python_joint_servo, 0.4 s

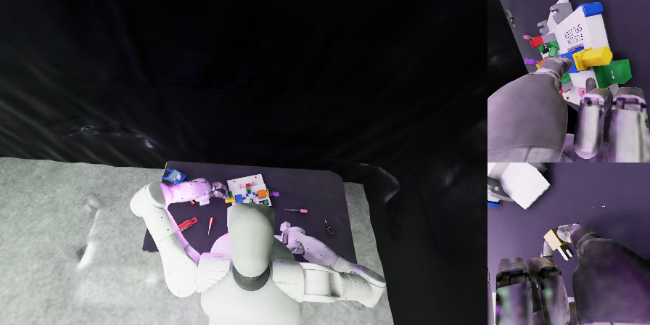R joints 14 -62 39 124 133 -30 22, 263 -88 58, 66 31 -68, 42 -91 0, 13, tips -36 -84 195, -33 -103 194, -18 -75 99, 1 -78 91, 19 -87 80. L joints 123 -37 -66 96 -17 -2 -5, 440 141 111, -27 -64 -72, 79 28 -55, 34, tips -45 75 198, -43 116 198, -17 75 101, 3 76 93, 21 82 84. Camera -86 36 1324, 53 2 -85, 8 -100 2
right.servo_j([0.236, -1.076, 0.682, 2.172, 2.317, -0.516, 0.386])
right.gripper.move(0.013)
right.move_thumb(-0.036, -0.084, 0.195)
right.move_index(-0.033, -0.103, 0.194)
right.move_middle(-0.018, -0.075, 0.099)
right.move_ring(0.001, -0.078, 0.091)
right.move_little(0.019, -0.087, 0.080)
left.servo_j([2.152, -0.646, -1.159, 1.684, -0.295, -0.034, -0.084])
left.gripper.move(0.034)
left.move_thumb(-0.045, 0.075, 0.198)
left.move_index(-0.043, 0.116, 0.198)
left.move_middle(-0.017, 0.075, 0.101)
left.move_ring(0.003, 0.076, 0.093)
left.move_little(0.021, 0.082, 0.084)

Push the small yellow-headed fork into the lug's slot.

right.servo_j([0.257, -1.048, 0.692, 2.180, 2.290, -0.514, 0.373])
right.gripper.move(0.009)
left.servo_j([2.171, -0.644, -1.138, 1.675, -0.244, 0.050, -0.100])
left.gripper.move(0.036)
